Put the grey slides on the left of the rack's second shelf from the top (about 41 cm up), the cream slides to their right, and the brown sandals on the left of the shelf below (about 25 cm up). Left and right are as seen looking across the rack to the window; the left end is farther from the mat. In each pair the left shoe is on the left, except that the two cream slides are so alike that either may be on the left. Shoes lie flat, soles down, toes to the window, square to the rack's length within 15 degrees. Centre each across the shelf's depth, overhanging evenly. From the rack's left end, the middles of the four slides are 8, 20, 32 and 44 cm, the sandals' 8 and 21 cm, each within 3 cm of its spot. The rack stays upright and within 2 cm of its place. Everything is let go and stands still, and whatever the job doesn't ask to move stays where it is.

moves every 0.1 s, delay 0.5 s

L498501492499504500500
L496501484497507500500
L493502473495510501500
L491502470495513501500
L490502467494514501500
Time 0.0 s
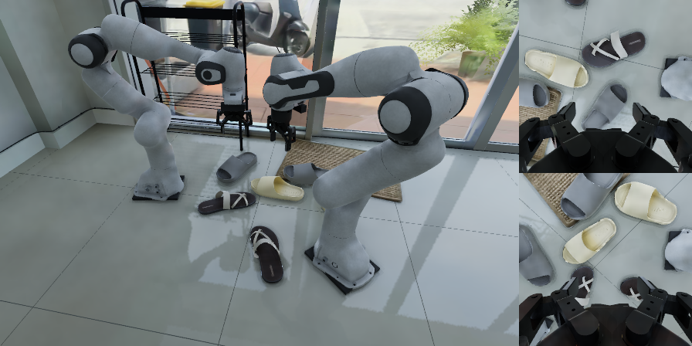C536 R520649493500600498557498418085e586564396 L474653524498600500400498499085e358565523

L489502467493514501500
L488502467493515501500
L488502467494515501500
L487501466494515501500
L487500467493514501500
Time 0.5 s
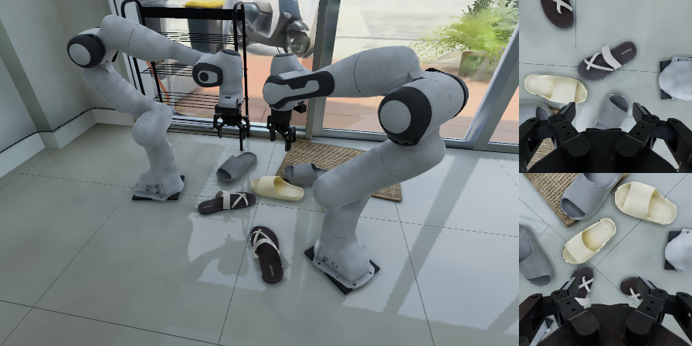C536 R520649493500600498557498418085e586564396 L471654511496600494402497520085e357565526

L486500468493514501500
L484500468494515501500
L483499468494515502500
L483499469494515502500
L483498470494514502500
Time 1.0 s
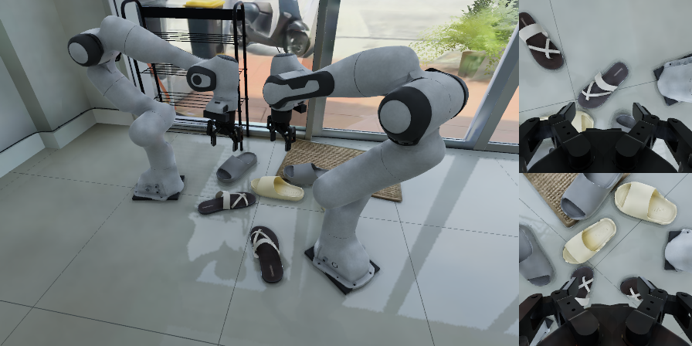C536 R520649493500600498557498418085e586564396 L463654492490598483413500549085e357566533

L483498470494514502500
L481498470494515502500
L480498471494515501500
L479497472495514501500
L478497472495514501500
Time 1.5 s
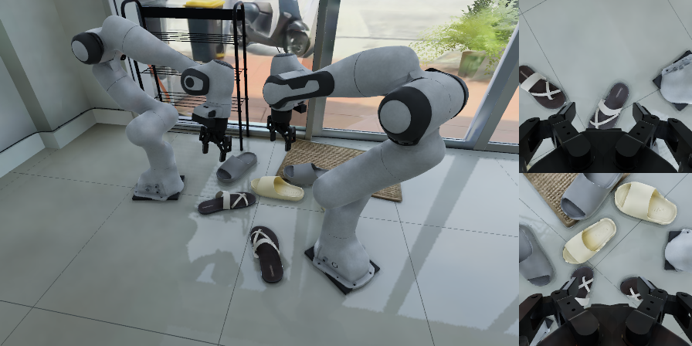C536 R520649493500600498557498418085e586564396 L454654476482596477430504571085e359566539

L477496473495514502500
L477497474495514502500
L476496475495514501500
L474496475495513501500
L473496477495513501500
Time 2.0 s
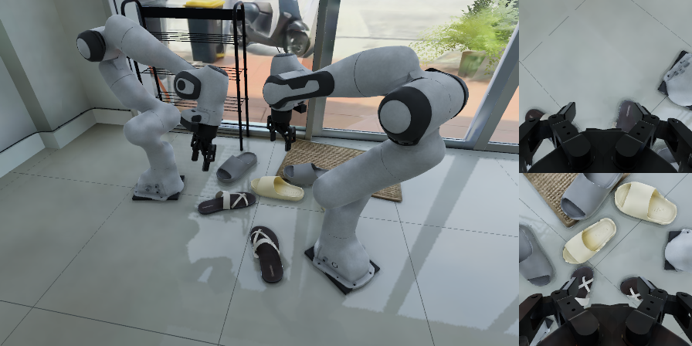C536 R520649493500600498557498418085e586564396 L442653461473593474453511587085e363565543

L473496478495513501500
L473495479495513501500
L472495479495513501500
R491506503500501497500 L471495481495513501500
R483512506499502494500 L471495482495512501500
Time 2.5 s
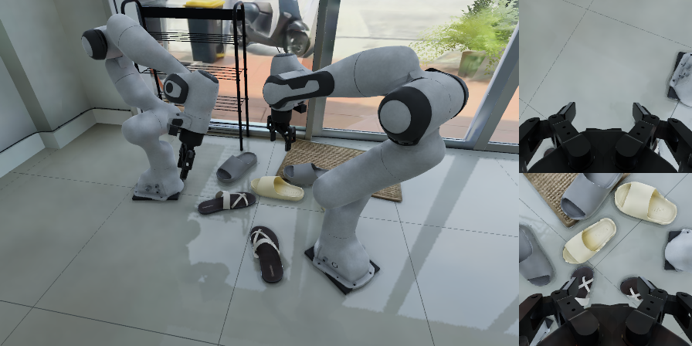C536 R520649493500600498557498418085e586564397 L428651449464590474476518595085e367565546

R474518509499503492500 L474496484496510501500
R473518511499503492500 L476496486496509501500
R474517510500503493500 L480497489496508500500
R473518509500503493500 L482497490496507500500
R473519509501503493500 L484497492497506500500
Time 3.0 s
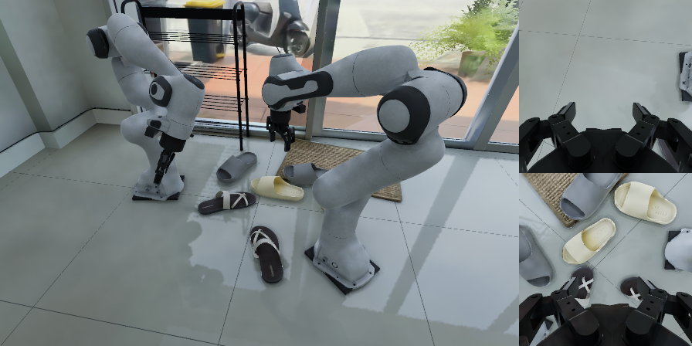C536 R517651494504600498556496417085e583563400 L414649441458587475498526596085e370565548

R474519509501503493500 L485498493498505501500
R474519509501503493500 L488498494498504500500
R474519508501503493500 L489498494498504500500
R474520508502503493500 L491498494498503500500
R474520507502504493500 L491498495498503501500
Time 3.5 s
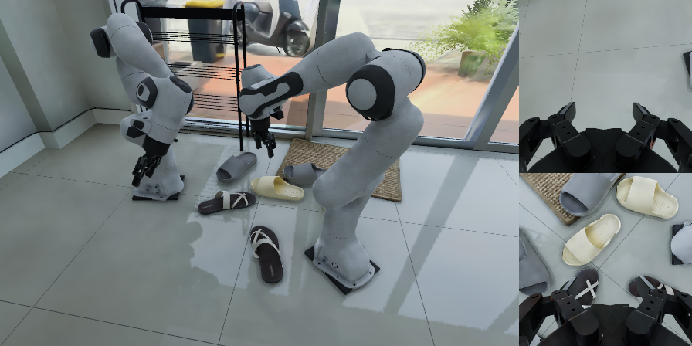C536 R501663498519598496549487414085e567558419 L403647435453585476512533594085e372565550

R474520506502504494500 L493499496498503500500
R474520505503503494500 L493500496
R474520504504503494460 L496500497
R474520503504503494460 L498500499
R473520503504503494460
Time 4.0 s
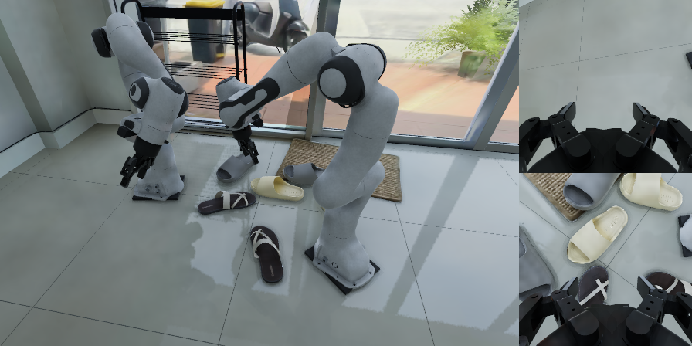C536 R489672502529596497543484411085e554559435 L398646433452584477518536592085e372565551

R474520502505503494465
R473519499506502495474
R472518498507502495484
R474515497509501495494
R474514496510500496500
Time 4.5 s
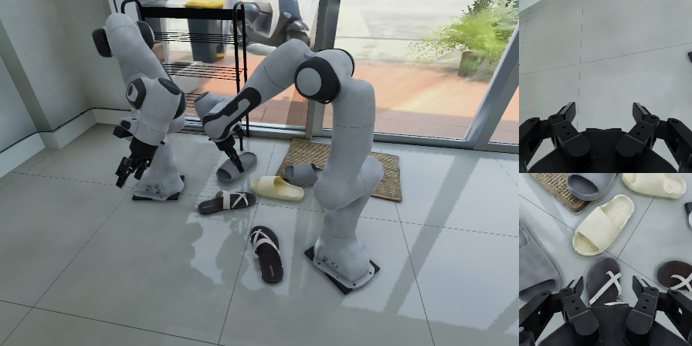C536 R476684504539592500536485408062e541565448 L396646432452584477520536591085e373565551

R477511494509500498500
R480509494508500498500
R484508496508499498500
R485509495508499499500
R488509495507499500500
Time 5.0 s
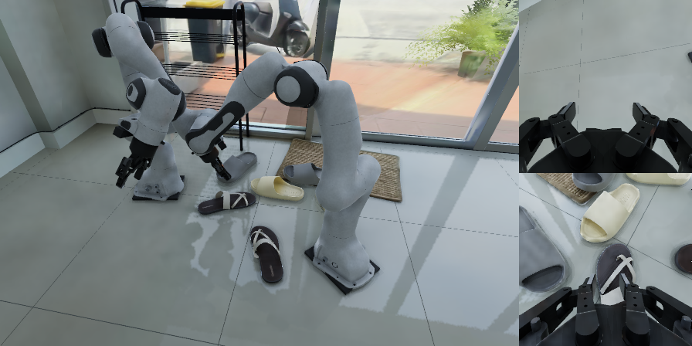C536 R462693502546588512533496406036e528574455 L396646432451584477519536591085e373565551

R490508498506499500500
R494506500503499500500
R494506500503499499500
R494505500503500500500
R495505498
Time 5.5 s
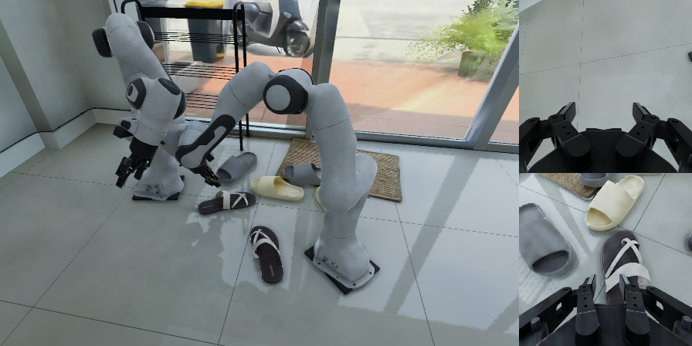C536 R453697498548584525534508406036e520579454 L396646432451584477519537591085e373565551

R496505498502499500500
R496504501503499500500
R496505499
R496505499502500500500
R495504500503500500500
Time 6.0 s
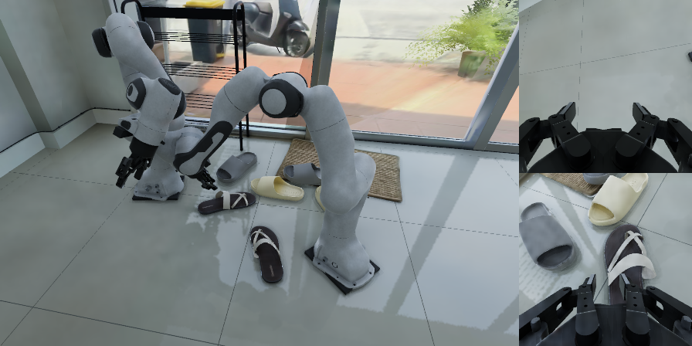C536 R450700497548583529535513407036e517581454 L396646432451584477519537591085e373565551

R497504500
R498503499
R500500502
R500499502
hold
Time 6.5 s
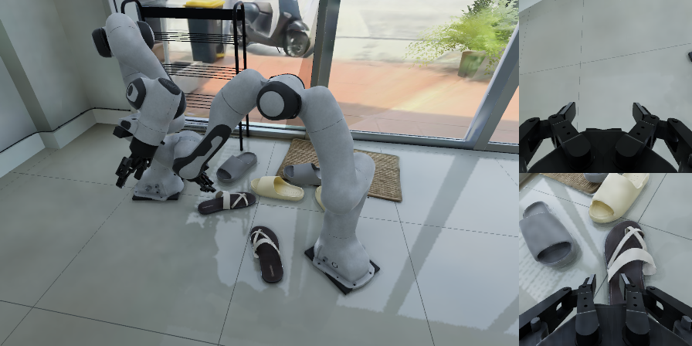C536 R449702497548582533536516408036e516582453 L396646432451584477519537591085e373565551

hold
R503508502500499500500
R506516503500498500500
R508522505
R508520505500499500500
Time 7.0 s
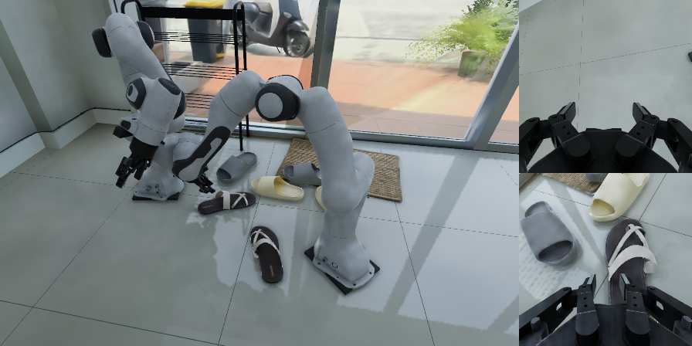C536 R448702497548581534536517408036e515583453 L396646432451584477519537591085e373565551

R506515506
R506513505
R506512506
R506511506
R504510505
R504509504
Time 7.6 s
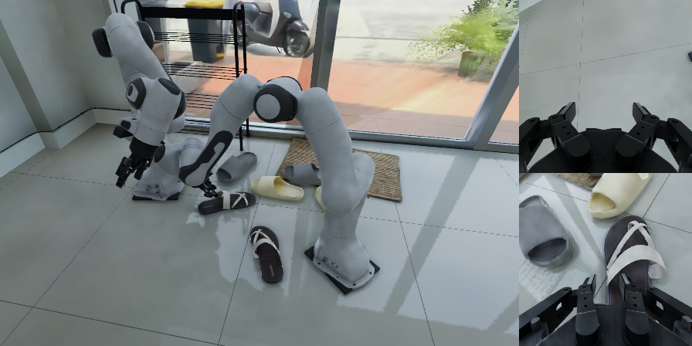C536 R453711499548581535538516409036e514585455 L396646432451584477519537591085e373565551

R503508503
R503506503
R501504502500500501464
R501503501500500500464
R500502501501500500468
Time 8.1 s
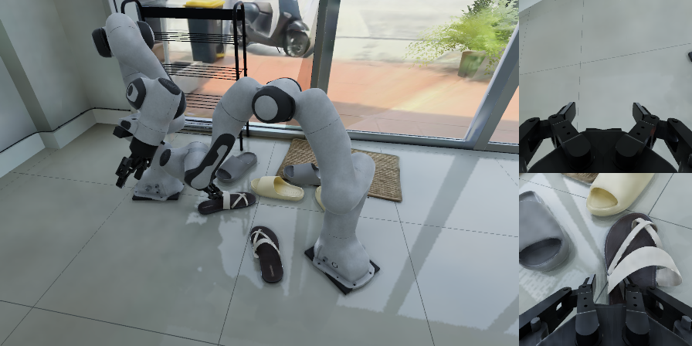C536 R455716501548581535538516409036e513586456 L396646432451584477519537591085e373565551

R499502501501500501478
R499502501500500501488
R500502500499500500495
R500498500500499500495
R500494500
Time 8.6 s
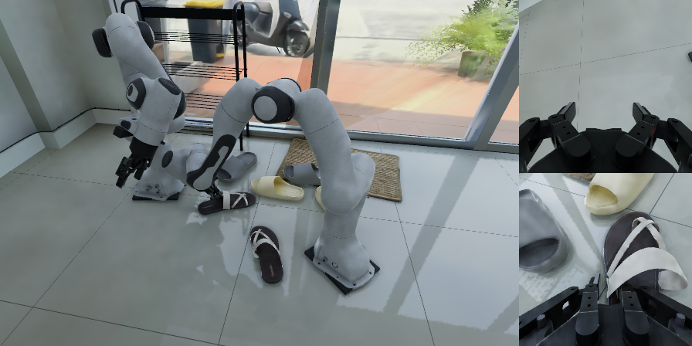C536 R456717501548581535538517409013e513586457 L396646432451584477519537591085e373565551

R500485500
R500478500
R501473500
R502474499
R502484499
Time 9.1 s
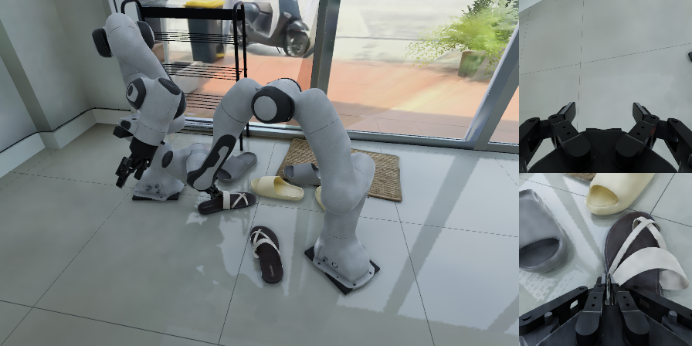C536 R456717502547581535539517409005e514585456 L396646432451584477519537591085e373565551

R502493499
hold
hold
R499498499
R500498499
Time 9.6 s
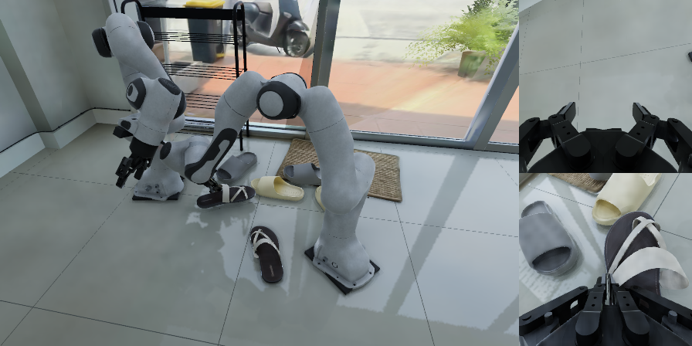C536 R456706502547581536539518410004e517582454 L396646432451584477519537591085e373565551

R501498500
hold
hold
hold
hold
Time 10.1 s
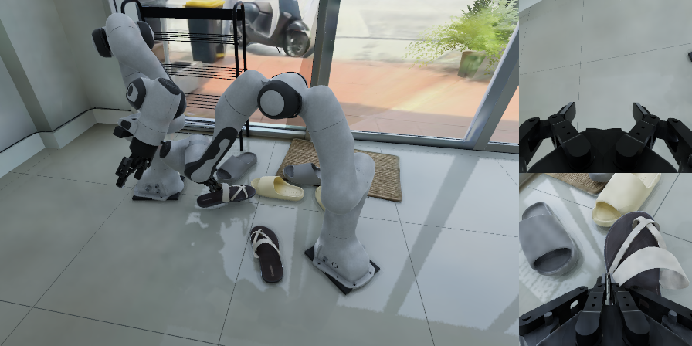C536 R456707502547581536539517409004e517581454 L396646432451584477519537591085e373565551

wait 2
R507498492498497501496
R513495484497494502496
R518494478498492502496
R518494478499490501496
R514500479500489501496
R512501479502489500496
R509505480502490500496
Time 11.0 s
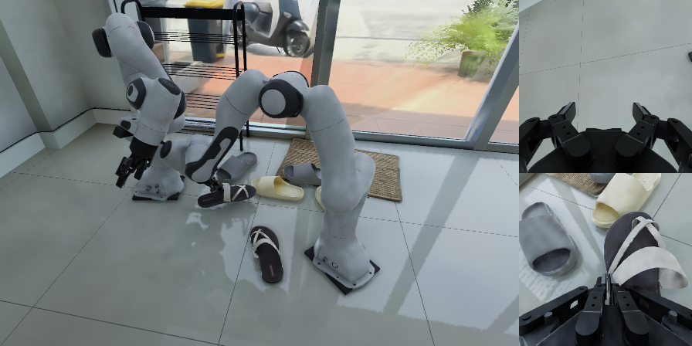C536 R458705499545582536542516411005e520578452 L396646432451584477519537591085e373565551

R506509480502490500496
R505513485501492500496
R506513489501495500496
R502512491501496501496
R501513492501496501496
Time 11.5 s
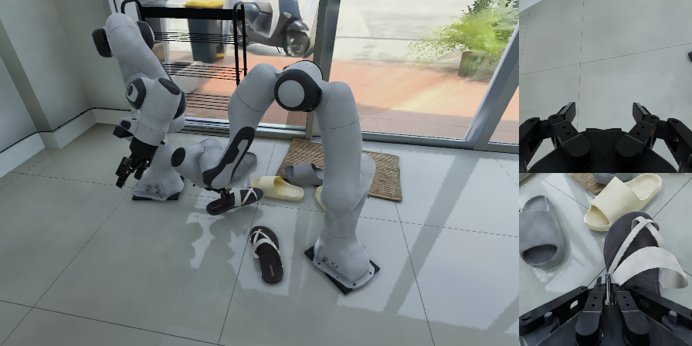C536 R466705486537581545560516422005e527571446 L396646432451584477519537591085e373565551

R502512493500497500496
R502511494500498500496
R500508496500498501496
R501509495500497501496
R501507496
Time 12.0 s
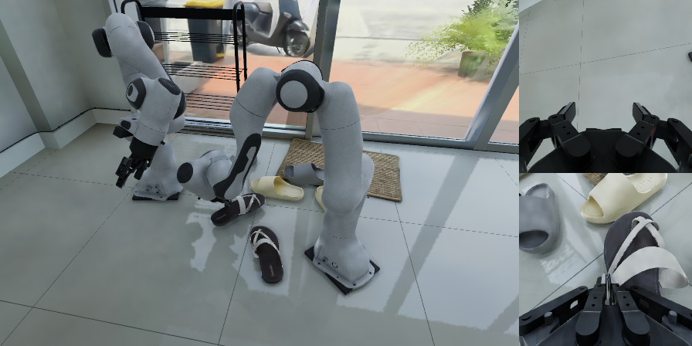C536 R468711480533581549567517428005e526571444 L396646432451584477519537591085e373565551

R501507496
R499506498
R499507499
R499505501500499501520
R498503501500499501520
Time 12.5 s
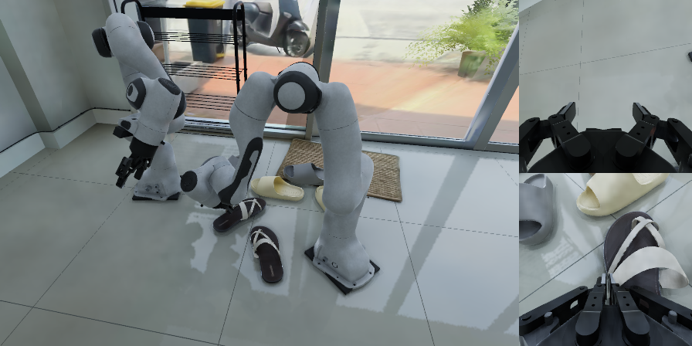C536 R469715478531581550570517430005e525572444 L396646432451584477519537591085e373565551

R499501500500500500518
R500502499499500500509
R497493492
R494484487
R491473481
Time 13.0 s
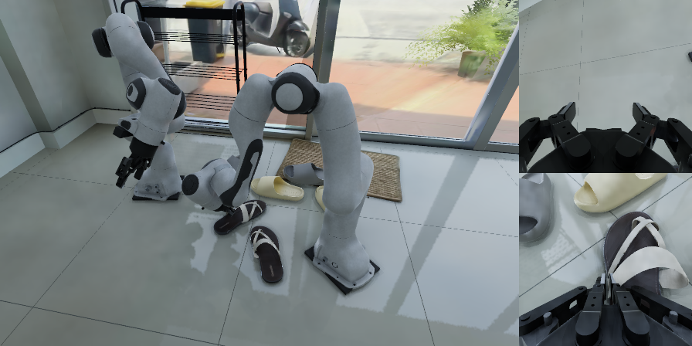C536 R469717478530581551570517431020e524572444 L396646432451584477519537591085e373565551

R492470480499499499500
R495480485
R499482484492498499500
R502480479487495498500
R502480482489496499500
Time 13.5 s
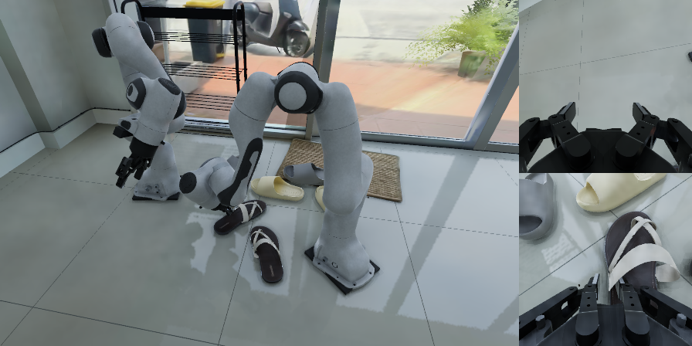C536 R466711473529581551570517431025e527570442 L396646432451584477519537591085e373565551

R506482480489495499500
R508487476484492499500
R509482474482491501500
R512480474484490502500
R514487470485490503500 L504506501501498498500
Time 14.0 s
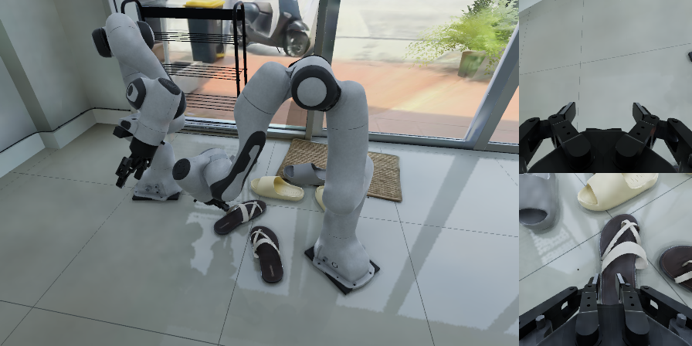C536 R465698464528587541575507434025e536564435 L396646432451584476519537591085e373565551

R515489471486490504500 L508511502502495495500
R517490471489490504500 L513518504504492491500
R517492469491490505500 L513520505505491490500
R517496469494490505500 L517524506506489488500
R518499471496490505500 L519527506506488487500
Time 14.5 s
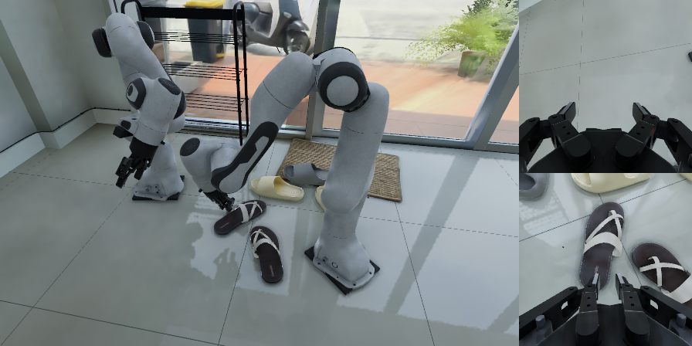C536 R470691450521596519585492448025e551559426 L397646432452584476519536591085e372565551

R517502472499491504500 L520527506507488486500
R517504472501492504500 L520526507507488487500
R517508472505492503500 L522524506507488487500
R517510472507492503500 L522525507507488487500
R516513474510493503540 L521524506508488487500
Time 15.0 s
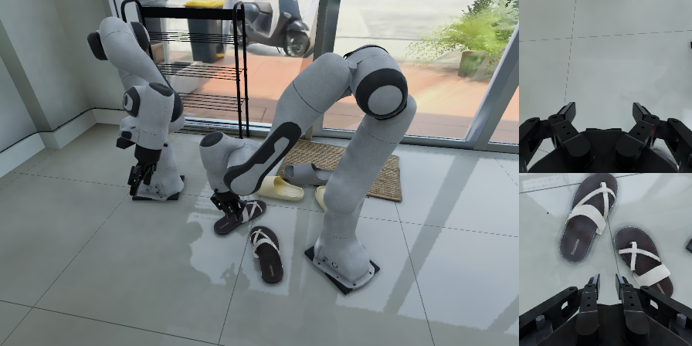C536 R478687434511599509594492467025e567558415 L406657435474594477507526596085e366566550

R515515477512493502540 L521523506508488487500e486500474
R515518478514493502540 L521523506508489487500e486500471
R515519478514494502540 L522523507508489486500
R515521480514494503539 L522523507508488487500
R515521482514495503530 L522522506508488487500
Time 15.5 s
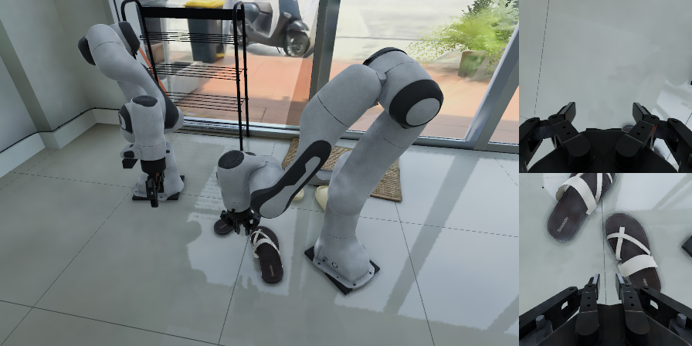C536 R487692419505598520598499481028e577559409 L417671439501599486489514598085e359567543

R515521482513495503520 L523523506508488487500
R515520483512495503511 L522523506508488487500
R514517485510496502500 L522524506508488488500
R514516487508497502500 L523524505507488488500
R512513489505497500500 L523525505507489489500
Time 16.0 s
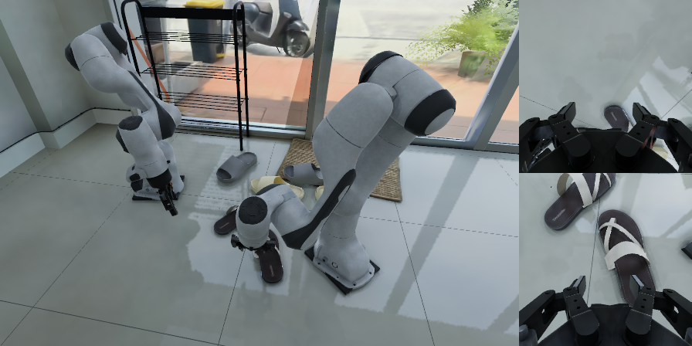C536 R497703408497588547600506496079e574561402 L430683444528596505468505595085e354568525

R511511490504497499500e484503494 L521525505507489490500
R510510491503497498500e494505488 L520525504506490492500
R508509491502497498500 L520524502505491492500
R507508493502498497500 L518523503505493494500
R506508494502498497500 L515521501505494495500
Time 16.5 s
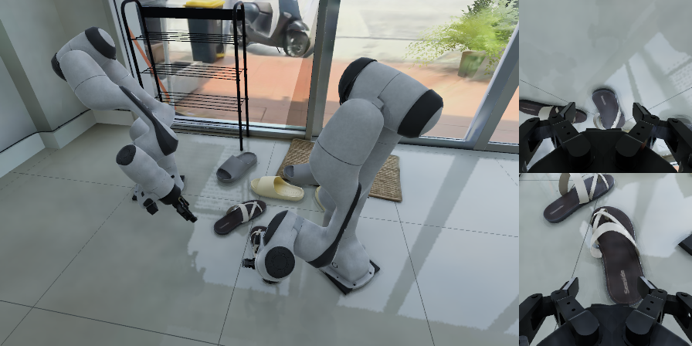C536 R505711401491580559600508504085e566562397 L442696449544586526448502585085e353571503

R504508494501498497500 L511518499503495497500
R504507495501499497500 L510516500503496498500
R503506496501499497500 L508514500502496498500
R502505496 L507513499501497498500
R502503497 L503508497
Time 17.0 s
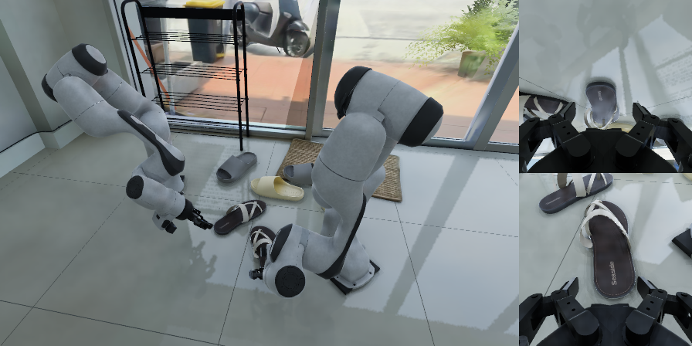C536 R509715398492578563600503509085e565564392 L450707451549578539436501577085e354579484

R501501498 L502506498501499500500
L503506499501498500500
L504506499
L504506498500499499500
L502506498500499499500
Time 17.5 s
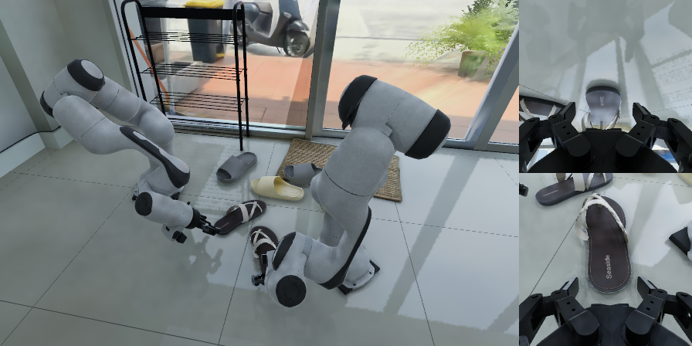C536 R511718397494577564599499511085e566567386 L455713452549575545432501573085e355586473

L502505498
L502505498501499500500
L502505498
L501504498
L500502497
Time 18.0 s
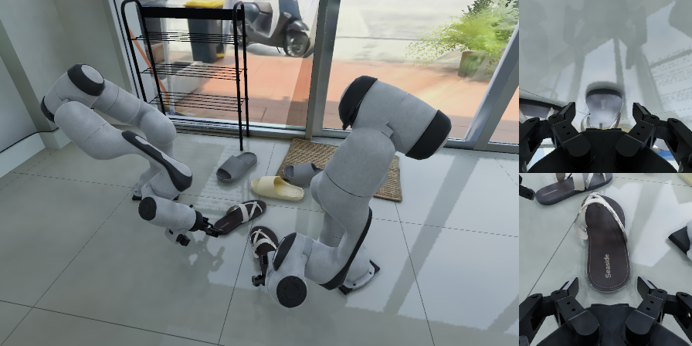C536 R511718397494577564599500511085e566567386 L457716453548574547430500571085e356588470

L499500497
L499500498
L499500498
L499500498
L499500498
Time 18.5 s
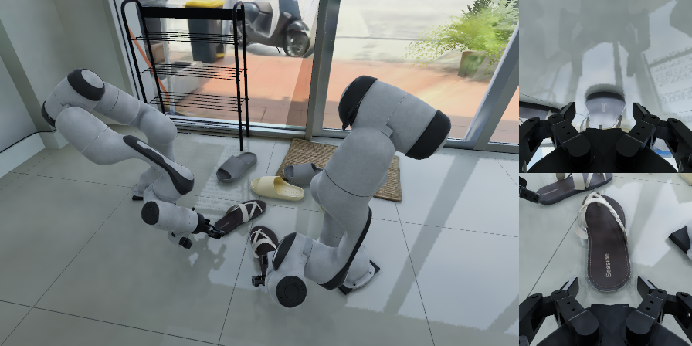C536 R511718396494577563599500511085e566567386 L458718453548573549429499570085e357590467

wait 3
L505504506500499500500
L511509512
L516510516500498500500
L515508514
L511504511
L510503511
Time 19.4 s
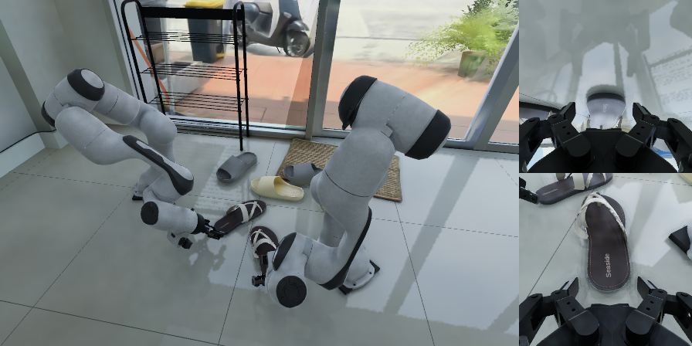C536 R511718396494577563599499511085e566567386 L458718453548573549429500570085e357591467

L510502511
L510502510
L508502508
L507503507
L506503505
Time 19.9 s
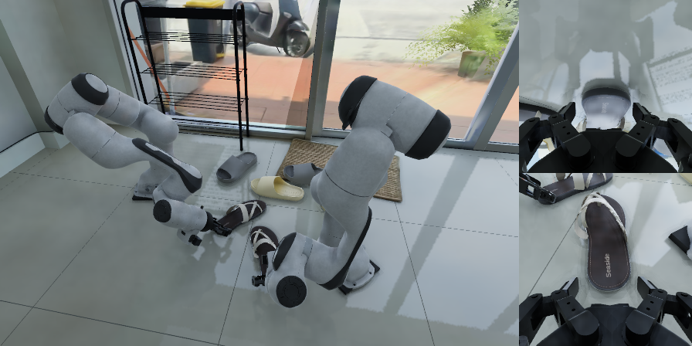C536 R511718396494577563599499511085e566567386 L465721460547573550427499569085e361593463

L505503505
L503502503500500499460
L501501501500500499460
L500501500500500500460
L501501501500500500460
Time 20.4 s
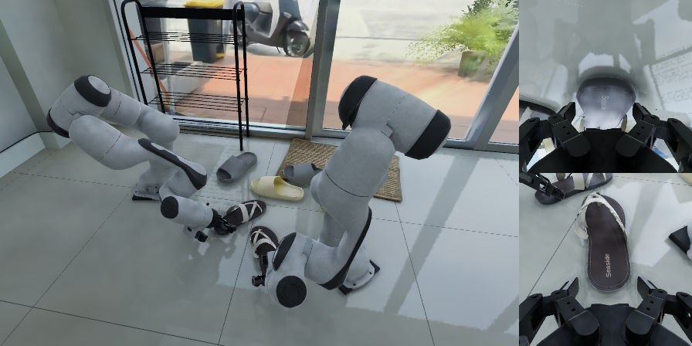C536 R511718396494577563599499511085e566567386 L469722464547573550427499569085e363594461

L501501501500500500460
L501501501500500500460
L501497501
L501493501
L500485501
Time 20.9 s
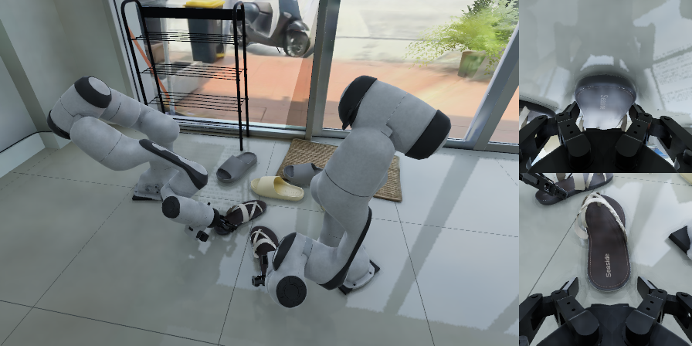C536 R511718396494577563599499511085e566567386 L469722465547573550427500569073e363594461

L499478499
L498474499
L499474500
L499484501
L498494501
hold
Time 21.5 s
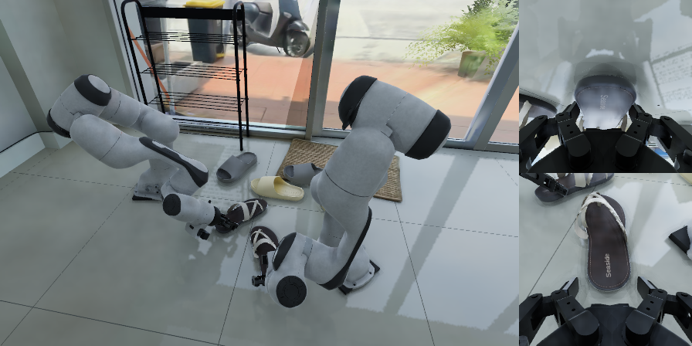C536 R511718396494577563599499511085e566567386 L470718465547573549427500569073e363592463

hold
hold
hold
hold
hold
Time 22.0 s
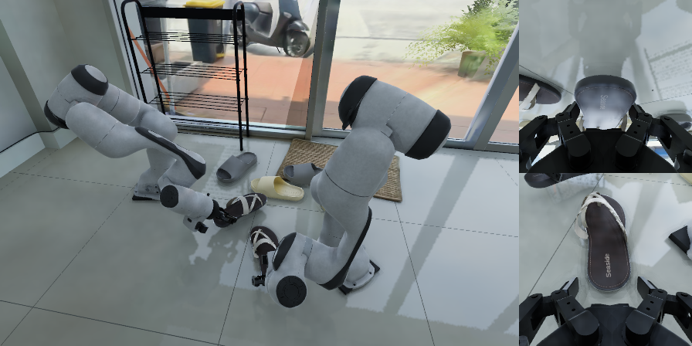C536 R511718396494577563599499511085e566567386 L469712465547573550427500569073e360588467

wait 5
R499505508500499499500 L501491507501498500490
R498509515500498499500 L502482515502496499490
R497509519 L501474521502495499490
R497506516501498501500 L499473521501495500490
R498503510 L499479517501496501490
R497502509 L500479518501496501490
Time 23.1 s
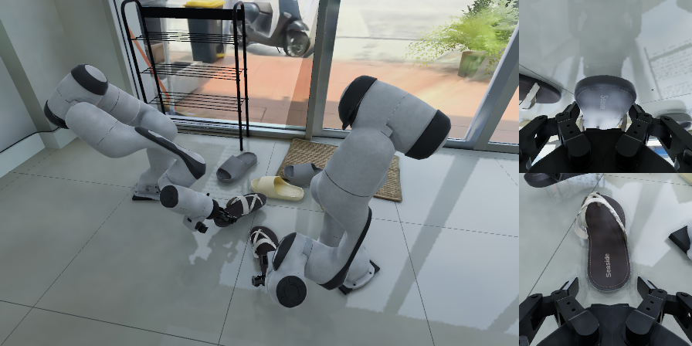C536 R511718397494577563599499511085e566567386 L470710466546573551427500568073e359587469

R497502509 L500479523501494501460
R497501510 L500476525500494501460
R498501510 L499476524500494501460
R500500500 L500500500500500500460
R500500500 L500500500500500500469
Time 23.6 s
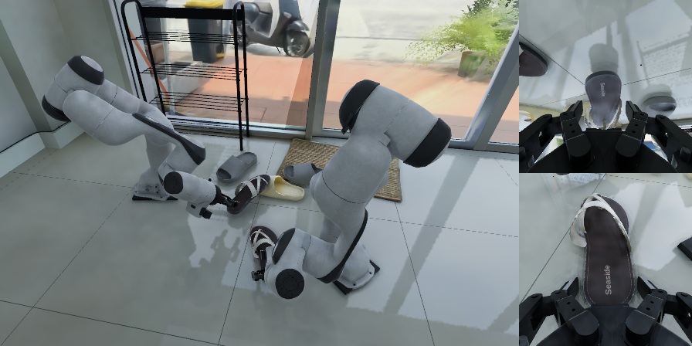C536 R510721404493577564599499513085e565569383 L471698476542571557420499561056e355584475

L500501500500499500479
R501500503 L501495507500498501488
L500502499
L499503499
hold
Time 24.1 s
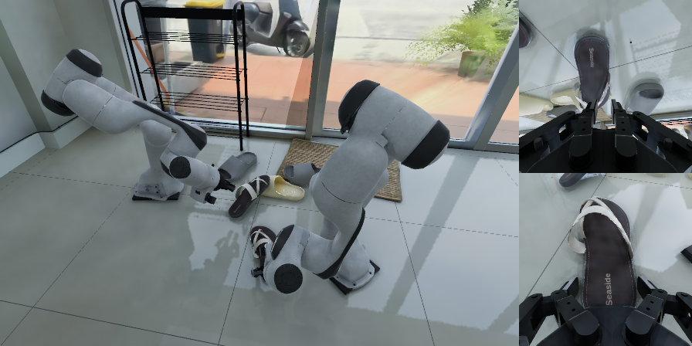C536 R510721407493577563599499513085e565569383 L471691483538570560416498555008e353582479

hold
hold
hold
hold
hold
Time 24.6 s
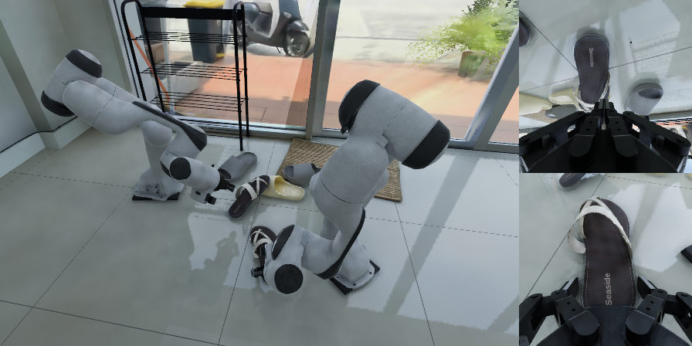C536 R510721407493577564599499513085e565569383 L471690484537570560416498554001e353582479

hold
L499509494500500496540
L498517488500501492540
L497524484501502489540
L498525483501501489540
L499524484500501490540
L500522486500501492540
L500519491499501493540
L500519493499500493538
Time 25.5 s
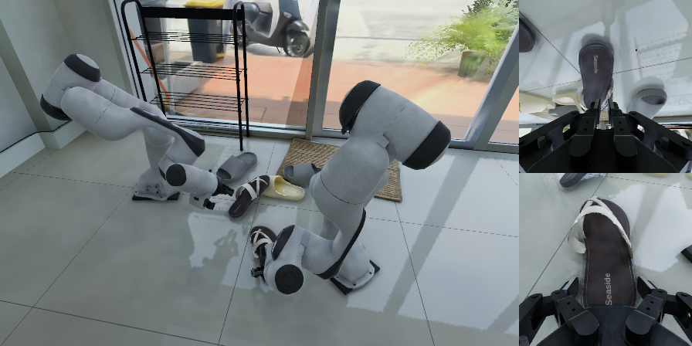C536 R510721407493577564599499513085e565569382 L470697479546566559417508556026e351588475

L502517495500501494529
L502515495500501496521
L501508497499500498512
L500506498500500498500
L501507499
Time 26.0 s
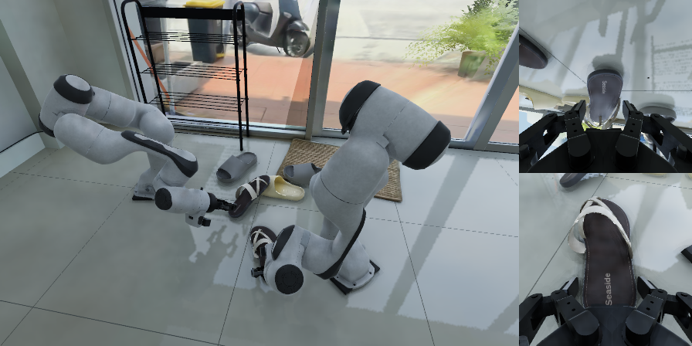C536 R510721407493577564599499513085e565569382 L469707474555560558420519557064e347598468

L501507498500500498500
L501506499499500498500
L501505499
L500506499500500498500
L501506500
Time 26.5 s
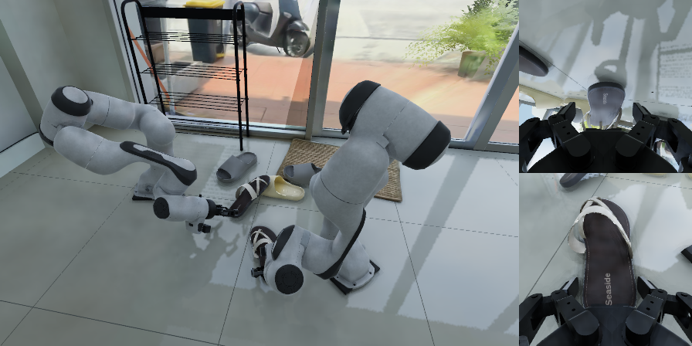C536 R510721407493577564599499513085e565569382 L470713473559556558422523558085e346605465

L502506499500500498500
L501504499
hold
hold
hold
